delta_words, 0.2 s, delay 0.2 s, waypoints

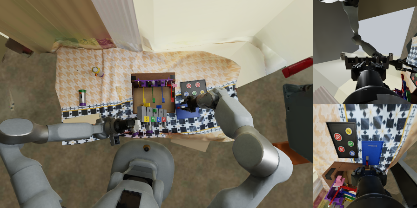R 147 1028 94, -42 90 -6, 13 0 -99, 22. L -19 763 16, 87 -46 17, 47 88 1, 13. Camera 1082, 0 99 11, 100 0 0

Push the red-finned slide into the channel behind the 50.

R right 2 down 6 near 1 tipaway 0 L down 1 tipaway 0 close 13
